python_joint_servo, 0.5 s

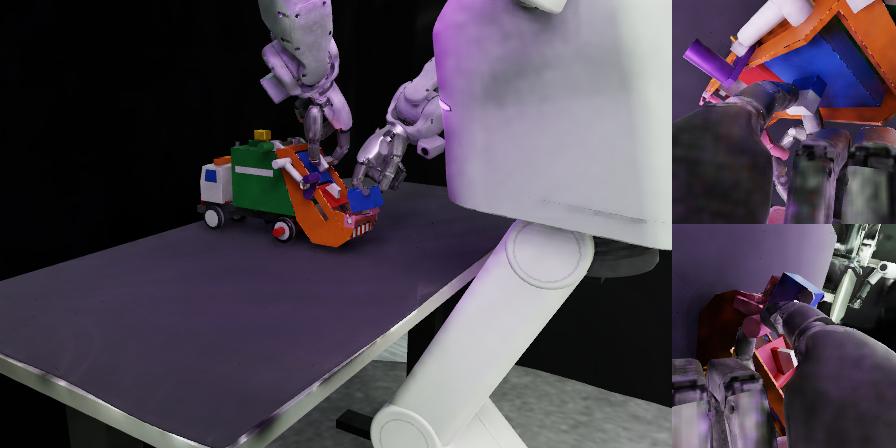R joints 96 -49 -36 102 -40 1 -5, 343 -63 96, -46 70 -55, -79 -4 61, 12, tips -36 -85 195, -33 -103 194, -18 -75 99, 1 -78 91, 19 -87 80. L joints 124 -19 -52 97 -123 -15 12, 421 8 150, 34 2 -94, 4 -100 -1, 10, tips -39 86 193, -38 104 193, -17 75 101, 3 76 93, 21 82 84. Camera -227 922 338, 54 -80 -26, -83 -56 0
right.servo_j([1.673, -0.851, -0.635, 1.784, -0.703, 0.024, -0.096])
right.gripper.move(0.012)
right.move_thumb(-0.036, -0.085, 0.195)
right.move_index(-0.033, -0.103, 0.194)
right.move_middle(-0.018, -0.075, 0.099)
right.move_ring(0.001, -0.078, 0.091)
right.move_little(0.019, -0.087, 0.080)
left.servo_j([2.163, -0.326, -0.903, 1.699, -2.151, -0.256, 0.203])
left.gripper.move(0.010)
left.move_thumb(-0.039, 0.086, 0.193)
left.move_index(-0.038, 0.104, 0.193)
left.move_middle(-0.017, 0.075, 0.101)
left.move_ring(0.003, 0.076, 0.093)
left.move_little(0.021, 0.082, 0.084)

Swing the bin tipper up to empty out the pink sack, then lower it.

right.servo_j([1.676, -0.867, -0.642, 1.812, -0.713, 0.010, -0.104])
right.gripper.move(0.000)
right.move_index(-0.033, -0.102, 0.194)
left.gripper.move(0.000)
left.move_index(-0.038, 0.103, 0.193)
